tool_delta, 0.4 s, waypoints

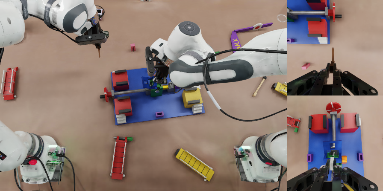R 56 850 407, -24 97 -5, -14 2 99, 10. L -231 819 576, 0 100 0, -99 0 -14, 9. Camera 1027, -1 94 35, 100 1 0

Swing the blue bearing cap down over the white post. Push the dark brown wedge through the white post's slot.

R498501504498500500490 L500500500500500500491
